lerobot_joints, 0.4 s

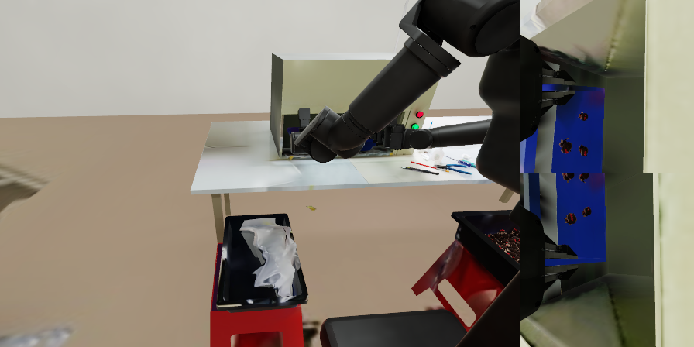R joints -40 -3 61 -44 -49 -8 -36, 640 -42 63, 93 -2 -36, -2 -100 0, 13. L joints -24 28 -28 -59 38 1 9, 636 337 62, 93 4 -36, 4 -100 0, 13. Camera -414 577 495, 86 -6 -51, -7 -100 0
{"right_j1.pos": -39.9, "right_j2.pos": -2.5, "right_j3.pos": 60.6, "right_j4.pos": -43.6, "right_j5.pos": -49.1, "right_j6.pos": -8.4, "right_j7.pos": -36.3, "right_grip.pos": 12, "left_j1.pos": -24.5, "left_j2.pos": 28.0, "left_j3.pos": -27.7, "left_j4.pos": -59.4, "left_j5.pos": 38.1, "left_j6.pos": 1.0, "left_j7.pos": 9.0, "left_grip.pos": 13}

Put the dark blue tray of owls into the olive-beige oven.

{"right_j1.pos": -39.9, "right_j2.pos": -2.5, "right_j3.pos": 60.6, "right_j4.pos": -43.5, "right_j5.pos": -49.2, "right_j6.pos": -8.4, "right_j7.pos": -36.1, "right_grip.pos": 8, "left_j1.pos": -24.5, "left_j2.pos": 28.0, "left_j3.pos": -27.8, "left_j4.pos": -59.4, "left_j5.pos": 38.0, "left_j6.pos": 1.1, "left_j7.pos": 9.2, "left_grip.pos": 8}
